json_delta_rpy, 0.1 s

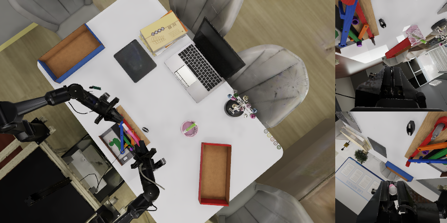R 391 -119 176, 32 83 -46, -82 1 -57, 12. L 394 28 182, 24 -84 -48, 90 0 44, 0. Camera 533 -142 1063, 6 7 -100, 77 -64 0

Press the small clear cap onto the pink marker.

{"right": {"position": {"x": -0.9, "y": -6.4, "z": 0.5}, "rotation": {"roll": -0.4, "pitch": 0.9, "yaw": -0.6}, "grip": 0.10}, "left": {"position": {"x": -0.7, "y": 3.4, "z": 0.3}, "rotation": {"roll": -0.1, "pitch": 0.3, "yaw": 0.2}, "grip": 0.17}}
